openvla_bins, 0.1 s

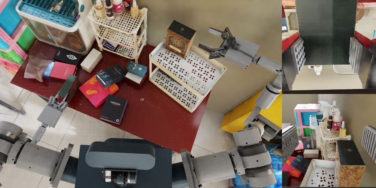R 257 -227 906, -83 -47 30, 54 -80 25, 74. L -447 -2 1308, 39 -84 37, -92 -37 13, 38. Camera 1334, 0 -33 -94

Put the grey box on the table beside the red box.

128 128 128 128 128 128 241 128 128 129 128 128 128 0
